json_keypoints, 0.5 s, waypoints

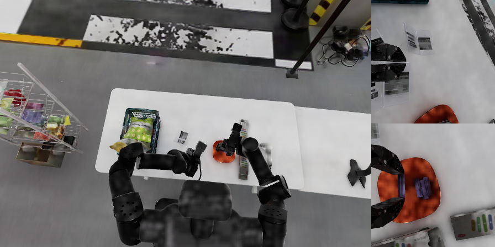R 429 -161 58, 2 6 -100, -34 -94 -7, 48. L 412 40 78, 57 3 -82, -33 -91 -26, 2. Camera 36 59 1457, 37 2 -93, 8 -100 1
{"right": {"points": [425.9, -168.4, 177.3, 440.5, -128.6, 59.9, 417.1, -192.6, 55.2]}, "left": {"points": [343.0, 36.6, 176.3, 407.9, 29.9, 75.0, 415.1, 50.1, 80.7]}}

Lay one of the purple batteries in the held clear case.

{"right": {"points": [395.2, -169.4, 175.3, 424.8, -110.5, 70.1, 366.9, -135.5, 59.3]}, "left": {"points": [342.8, 37.2, 176.0, 408.2, 31.3, 75.1, 414.8, 49.5, 80.2]}}
